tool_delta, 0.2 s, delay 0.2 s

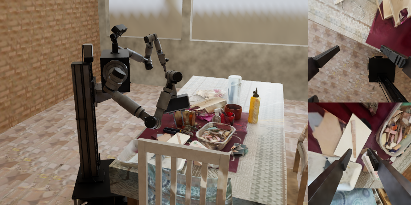R 151 735 1637, 22 98 1, 98 -22 4, 36. L 95 622 2444, 29 96 5, 9 3 -100, 92. Base. Head -23 40. Camera 884, 0 34 94, 100 0 0

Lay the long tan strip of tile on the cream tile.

R499499501501500501501 L500500500 B500500500 E500499
